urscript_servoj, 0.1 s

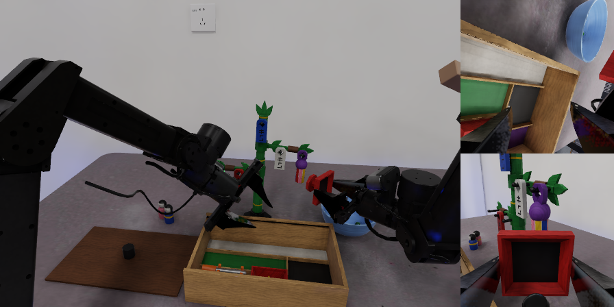R joints 6 112 43 71 -48 0, 437 -132 149, 60 80 0, 80 -60 0, 62. L joints -29 104 70 -16 31 -66, 365 6 115, 23 -71 -66, 35 -57 74, 51. Camera -195 -17 478, 92 14 -38, 15 -99 0
servoj([0.1000, 1.9625, 0.7564, 1.2475, -0.8337, 0.0050]) # right
rq_move(78) # right
servoj([-0.4975, 1.8161, 1.2270, -0.2771, 0.5414, -1.1477]) # left
rq_move(107) # left

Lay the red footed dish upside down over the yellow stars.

servoj([0.2045, 1.8527, 0.6657, 1.2241, -0.8778, -0.0005]) # right
rq_move(106) # right
servoj([-0.4274, 1.7890, 0.9947, 0.2926, 0.7406, -1.3052]) # left
rq_move(106) # left
